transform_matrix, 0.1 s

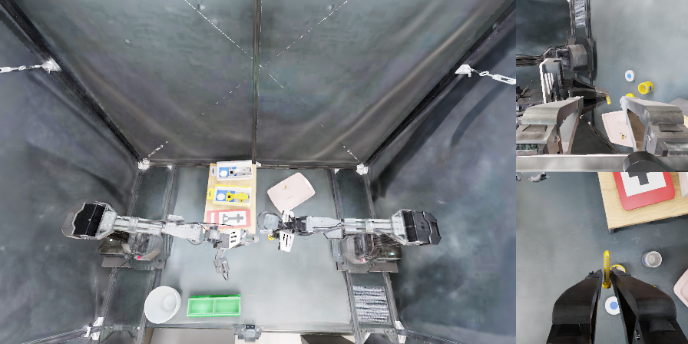R 32 -80 179, 5 52 -85, 99 -16 -4, 6. L -8 1 243, 0 -81 -59, 0 59 -81, 45. Camera -164 1 1135, 44 -2 -90, 1 -100 3
right matrix: 0.158 0.986 0.048 0.032 0.838 -0.159 0.523 -0.080 0.523 -0.042 -0.851 0.179; gripper: 0.006
left matrix: -1.000 0.002 0.004 -0.008 -0.002 0.588 -0.809 0.001 -0.004 -0.809 -0.588 0.243; gripper: 0.045

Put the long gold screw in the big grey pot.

right matrix: 0.110 0.994 0.026 0.019 0.818 -0.106 0.566 -0.068 0.565 -0.041 -0.824 0.194; gripper: 0.000
left gripper: 0.044
